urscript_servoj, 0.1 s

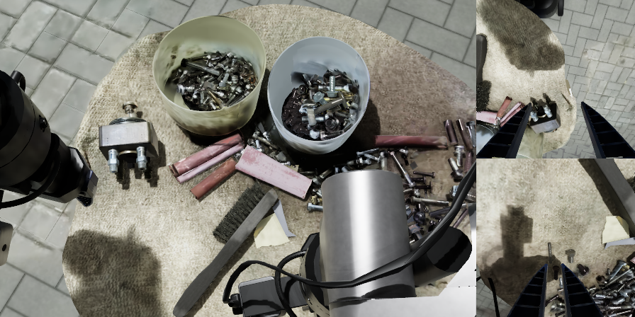R joints -104 -53 98 -132 95 -65 79, 236 -92 57, 0 1 -100, 92 40 1, 19. L joints -104 94 -92 -132 -77 -74 31, 273 250 144, 0 0 -100, -1 100 0, 69. Camera 134 -5 767, 34 8 -94, 22 -98 0
servoj([-1.8236, -0.9222, 1.7044, -2.3039, 1.6565, -1.1397, 1.3733]) # right
rq_move(208) # right
servoj([-1.8095, 1.6333, -1.6095, -2.3004, -1.3491, -1.2890, 0.5460]) # left
rq_move(82) # left

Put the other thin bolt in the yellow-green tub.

servoj([-1.8179, -0.9184, 1.7148, -2.3158, 1.6670, -1.1406, 1.3731]) # right
rq_move(211) # right
rq_move(80) # left
